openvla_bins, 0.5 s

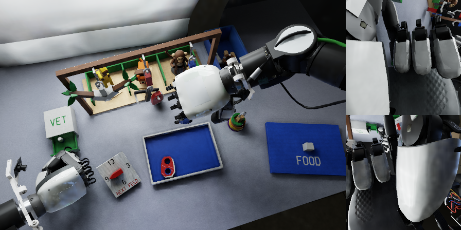R 64 8 559, 1 60 80, 100 -6 3, 42, tips 22 108 81, 26 43 89, 23 74 8, 41 72 -2, 58 70 -13. L -271 110 616, -16 -12 98, 95 -28 12, 13, tips 35 -91 68, 36 -56 74, 15 -76 6, 30 -74 -6, 46 -72 -18. Camera 636, 0 -37 -93

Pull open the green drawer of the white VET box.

128 128 128 128 128 128 108 128 128 128 128 128 128 128 128 128 128 128 128 128 128 128 131 137 125 128 128 128 0 128 128 128 128 128 128 128 128 128 128 128 128 128 128 128
